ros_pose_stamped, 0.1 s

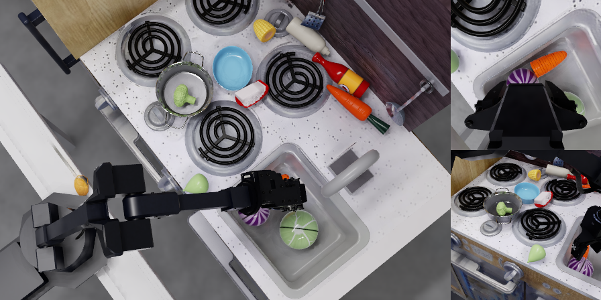R 304 -151 7, -11 11 -99, 85 -50 -15, 54. Camera 191 -192 1027, 11 14 -98, 79 -61 0
pose: {position: {x: 0.3045, y: -0.1514, z: 0.0070}, orientation: {x: -0.867, y: -0.492, z: 0.021, w: 0.074}}
gripper: {position: 0.0536}

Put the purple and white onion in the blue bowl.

pose: {position: {x: 0.2974, y: -0.1562, z: -0.0029}, orientation: {x: -0.864, y: -0.496, z: 0.032, w: 0.077}}
gripper: {position: 0.0541}
